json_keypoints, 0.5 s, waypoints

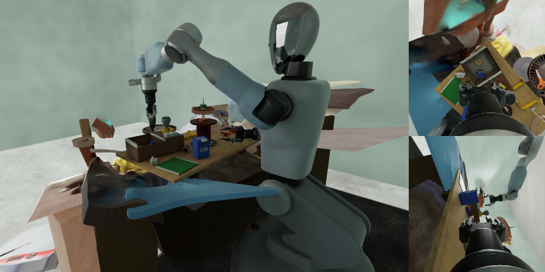R 375 -36 705, 67 74 3, 11 -13 99, 47. L 584 248 764, -1 -3 -100, 73 -69 1, 69. Camera -327 901 1052, 63 -72 -29, -75 -66 -1
{"right": {"points": [294.3, -124.1, 701.9, 371.7, -31.1, 672.2, 378.8, -40.1, 737.9]}, "left": {"points": [584.6, 250.7, 884.3, 616.4, 216.9, 764.9, 551.5, 278.3, 763.7]}}

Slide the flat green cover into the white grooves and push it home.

{"right": {"points": [294.3, -124.1, 701.9, 371.7, -31.2, 672.2, 378.9, -40.1, 738.0]}, "left": {"points": [553.0, 264.0, 882.2, 592.3, 240.4, 762.5, 508.8, 273.5, 762.3]}}
